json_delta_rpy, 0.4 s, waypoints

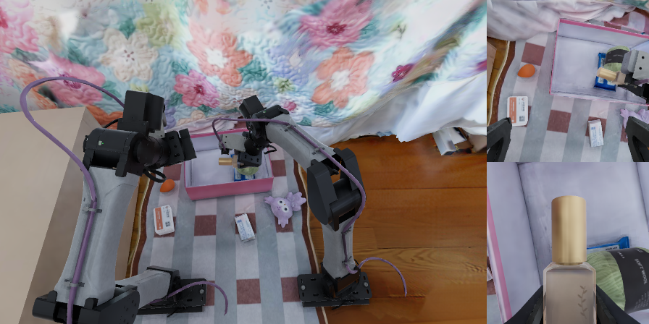R 368 17 134, 3 41 -91, 99 -11 -1, 31. L 279 184 338, 51 -4 -86, 20 -97 16, 89. Camera -80 8 890, 51 0 -86, -4 -100 -2

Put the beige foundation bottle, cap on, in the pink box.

{"right": {"position": {"x": 13.4, "y": 83.3, "z": -54.7}, "rotation": {"roll": 2.5, "pitch": -0.6, "yaw": 11.4}, "grip": 0.00}, "left": {"position": {"x": 0.0, "y": 0.0, "z": 0.3}, "rotation": {"roll": 0.0, "pitch": -0.1, "yaw": 0.0}}}
